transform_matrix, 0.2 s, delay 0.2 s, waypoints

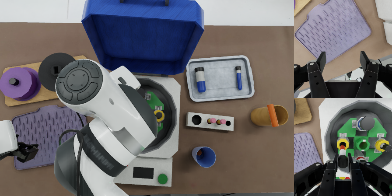R 503 99 249, -1 0 -100, -5 -100 0, 23. L 400 359 272, -1 0 -100, -44 -90 0, 65. Camera 444 9 851, 16 -2 -99, 0 -100 2
right matrix: 0.999 -0.052 -0.009 0.503 -0.052 -0.999 0.000 0.099 -0.009 0.001 -1.000 0.249; gripper: 0.023
left matrix: 0.900 -0.436 -0.009 0.400 -0.436 -0.900 0.003 0.359 -0.010 0.002 -1.000 0.272; gripper: 0.065

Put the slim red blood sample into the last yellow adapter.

right matrix: 0.999 -0.053 -0.004 0.504 -0.053 -0.999 0.001 0.098 -0.004 -0.001 -1.000 0.246; gripper: 0.000
left matrix: 0.896 -0.444 -0.009 0.400 -0.444 -0.896 0.000 0.359 -0.008 0.004 -1.000 0.271
